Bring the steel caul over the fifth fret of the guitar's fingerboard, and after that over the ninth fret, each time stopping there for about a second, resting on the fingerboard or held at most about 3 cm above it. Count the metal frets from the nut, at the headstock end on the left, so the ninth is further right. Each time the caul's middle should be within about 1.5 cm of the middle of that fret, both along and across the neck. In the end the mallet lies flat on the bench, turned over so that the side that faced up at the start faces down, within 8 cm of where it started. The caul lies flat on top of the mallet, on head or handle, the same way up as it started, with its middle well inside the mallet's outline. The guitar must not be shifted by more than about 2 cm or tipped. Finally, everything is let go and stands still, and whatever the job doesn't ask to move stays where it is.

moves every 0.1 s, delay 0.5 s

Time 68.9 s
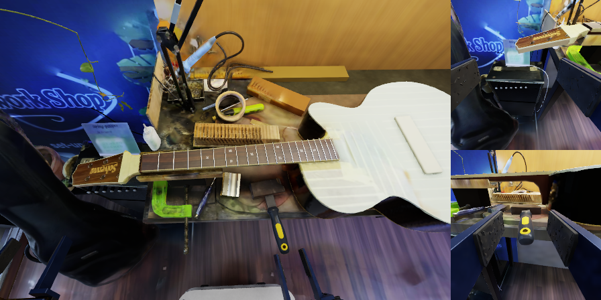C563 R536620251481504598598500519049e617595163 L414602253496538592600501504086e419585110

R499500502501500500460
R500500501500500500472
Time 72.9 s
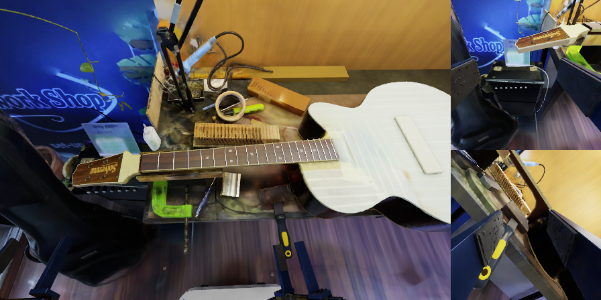C563 R536615251484498599566425509049e615596165 L414602253496538592600501504086e419585110

R502506497501499514500
R500502499500499506500
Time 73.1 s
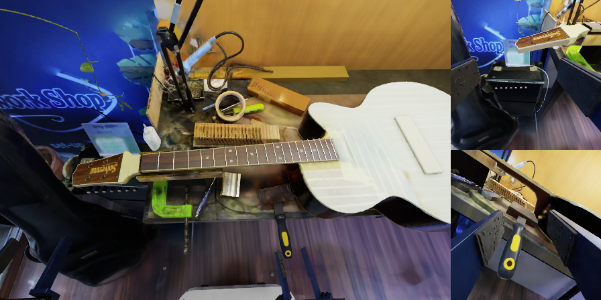C563 R538619248483494598588455512049e616596165 L414602253496538592600501504086e419585110

hold
hold
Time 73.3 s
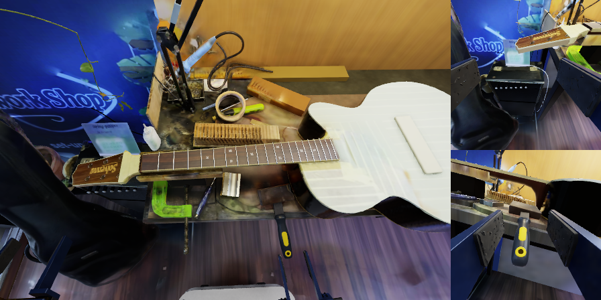C563 R540623246483490598598488516049e615596165 L414602253496538592600501504086e419585110

hold
hold
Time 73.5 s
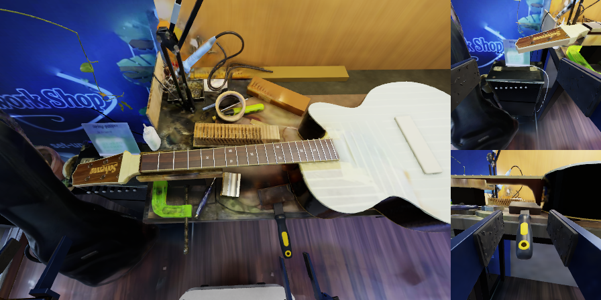C563 R541624246483488598599497516049e613596165 L414602253496538592600501504086e419585110

R499505506501500500500
R498510513503500501500
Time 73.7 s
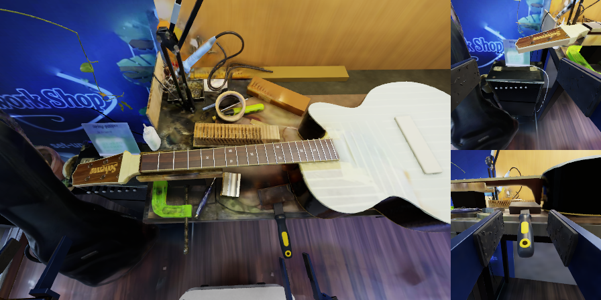C563 R541624246483487598599500517049e613596166 L414602253496538592600501504086e419585110

R497515522504500501500
R495517528505500500500
